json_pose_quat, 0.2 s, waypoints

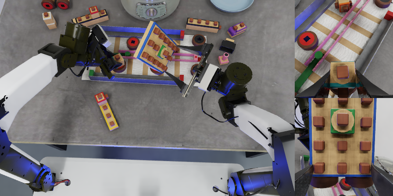R 342 -88 200, 45 89 -1, 82 -41 39, 77. L 386 94 113, 34 -57 -75, -84 -54 3, 31. Camera -2 -28 795, 35 2 -94, 3 -100 -1
{"right": {"position": [0.342, -0.088, 0.200], "rotation": [0.243, -0.519, -0.484, -0.662], "gripper": 0.077}, "left": {"position": [0.386, 0.094, 0.113], "rotation": [0.182, 0.824, -0.442, 0.305], "gripper": 0.031}}

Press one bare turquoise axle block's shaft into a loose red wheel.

{"right": {"position": [0.341, -0.088, 0.199], "rotation": [0.245, -0.514, -0.488, -0.662], "gripper": 0.036}, "left": {"position": [0.338, 0.058, 0.112], "rotation": [0.217, 0.762, -0.530, 0.301], "gripper": 0.000}}
